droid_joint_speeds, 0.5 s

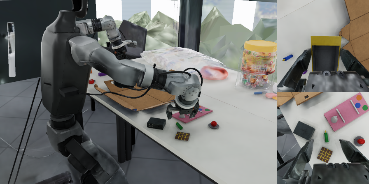R joints -23 -81 25 32 31 -7 74, 241 -325 47, 24 46 -86, 89 -45 1, 69. L joints -80 61 -54 24 -65 76 -18, 360 206 83, 31 -16 -94, -42 -91 2, 70. Camera -351 -951 479, 52 77 -37, 83 -56 -1

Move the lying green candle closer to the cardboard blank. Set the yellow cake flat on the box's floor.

[3.16, -0.09, -1.58, -0.99, 1.02, -0.93, -1.07, 0.12, -0.25, -0.14, -0.26, -0.85, 0.21, -0.19, -0.48, 0.34]
